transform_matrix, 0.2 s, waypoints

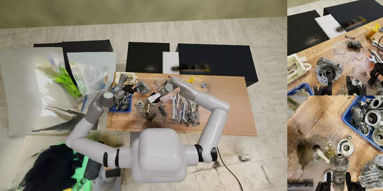R 387 -16 184, -11 50 -86, 85 49 18, 30. L 464 125 293, 55 -59 -58, -62 -76 19, 29. Camera 75 59 1220, 32 -1 -95, -6 -100 -1
right matrix: -0.513 0.851 -0.111 0.387 0.709 0.494 0.503 -0.016 0.483 0.180 -0.857 0.184; gripper: 0.030
left matrix: 0.560 -0.617 0.553 0.464 -0.255 -0.764 -0.594 0.125 0.788 0.192 -0.585 0.293; gripper: 0.029

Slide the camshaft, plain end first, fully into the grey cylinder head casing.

right matrix: -0.509 0.854 -0.109 0.416 0.704 0.486 0.518 0.004 0.496 0.187 -0.848 0.197; gripper: 0.000
left matrix: 0.560 -0.617 0.553 0.465 -0.252 -0.763 -0.596 0.125 0.789 0.194 -0.582 0.291
